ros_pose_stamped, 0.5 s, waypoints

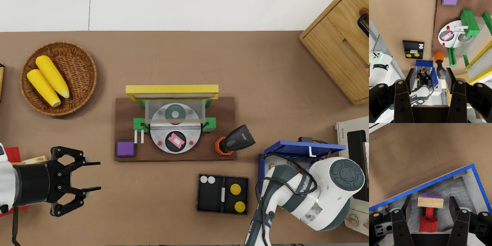R 393 -406 12, -12 -21 -97, -88 47 1, 59. L 437 225 311, 3 -60 -80, 100 5 0, 53. Camera 484 11 870, 13 1 -99, -1 -100 -1
right_pose: {position: {x: 0.3931, y: -0.4060, z: 0.0121}, orientation: {x: 0.509, y: -0.852, z: 0.058, w: 0.106}}
right_gripper: {position: 0.0587}
left_pose: {position: {x: 0.4368, y: 0.2253, z: 0.3108}, orientation: {x: 0.655, y: 0.686, z: -0.218, w: 0.230}}
left_gripper: {position: 0.0533}

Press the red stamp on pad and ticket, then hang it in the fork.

right_pose: {position: {x: 0.3957, y: -0.4036, z: 0.0130}, orientation: {x: 0.511, y: -0.851, z: 0.057, w: 0.105}}
right_gripper: {position: 0.0589}
left_pose: {position: {x: 0.4369, y: 0.2252, z: 0.3109}, orientation: {x: 0.655, y: 0.686, z: -0.218, w: 0.230}}
left_gripper: {position: 0.0535}
